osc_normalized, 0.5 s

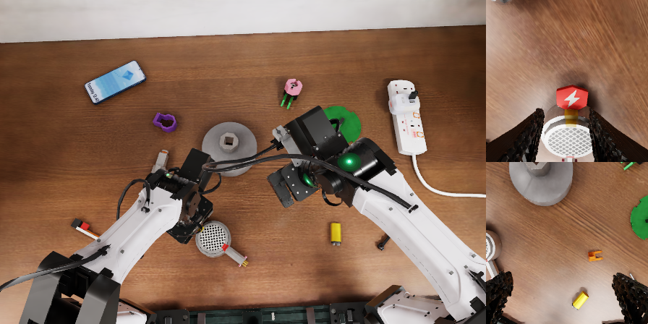R 279 -86 177, 29 18 -94, 51 -86 0, 93. L 214 142 51, -1 1 -100, 77 -64 -1, 46. Camera 33 24 906, 35 0 -94, -4 -100 -1

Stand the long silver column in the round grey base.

[0.000, 0.000, 0.000, 0.000, 0.000, 0.000, -0.98, -0.007, -0.001, 0.007, 0.000, 0.000, 0.000, 0.02]
